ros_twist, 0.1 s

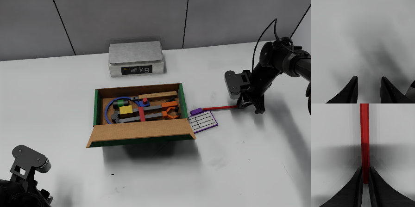R 406 -317 20, 0 16 -99, 100 -1 -1, 7. L 171 235 72, 19 -12 -97, -51 -86 1, 24. Camera 12 -8 677, 54 -6 -84, -10 -99 0

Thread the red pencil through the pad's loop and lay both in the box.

right_twist: {linear: {x: -0.001, y: 0.062, z: 0.000}, angular: {x: 0.00, y: 0.01, z: -0.04}}
right_gripper: {position: 0.000}
left_twist: {linear: {x: 0.000, y: 0.000, z: 0.000}, angular: {x: 0.00, y: 0.00, z: 0.00}}
left_gripper: {position: 0.025}
